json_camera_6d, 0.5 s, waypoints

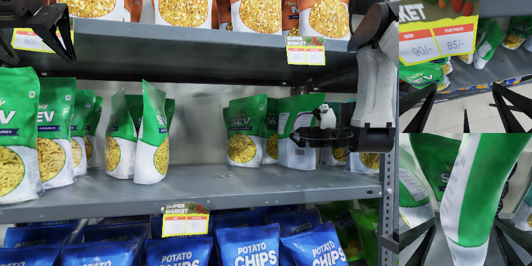R 382 10 676, -24 -4 97, 97 -3 24, 98. L -266 -130 307, 2 52 85, 100 0 -2, 97. Camera 156, 0 -100 -3
{"right": {"position": [0.382, 0.010, 0.676], "rotation": [-0.019, -0.999, -0.044, 0.972, -0.029, 0.235], "gripper": 0.098}, "left": {"position": [-0.266, -0.130, 0.307], "rotation": [0.010, -0.854, 0.519, 1.000, -0.001, -0.020], "gripper": 0.097}}

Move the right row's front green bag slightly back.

{"right": {"position": [0.377, 0.021, 0.677], "rotation": [0.004, -1.000, -0.030, 0.969, -0.003, 0.246], "gripper": 0.098}, "left": {"position": [-0.266, -0.129, 0.306], "rotation": [0.007, -0.856, 0.517, 1.000, -0.003, -0.019], "gripper": 0.098}}
